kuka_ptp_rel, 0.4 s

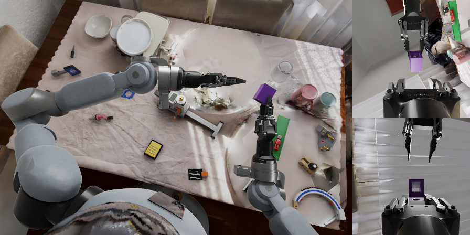R joints -45 29 -35 119 -36 -29 42, 488 -121 374, 83 40 38, -34 -17 93, 34. L joints 37 -33 10 -119 50 -19 10, 486 -24 402, 45 -88 -11, 33 28 -90, 53. Camera 100 -12 1011, 31 16 -94, 46 -89 0

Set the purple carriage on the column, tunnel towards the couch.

R: PTP_REL {A1 -1.86, A2 4.82, A3 1.72, A4 -0.72, A5 -0.98, A6 -0.10, A7 -0.01}
R: GRIP(0.0)
L: PTP_REL {A1 -1.05, A2 -0.94, A3 0.52, A4 0.64, A5 0.30, A6 -0.80, A7 0.57}
L: GRIP(52.7)
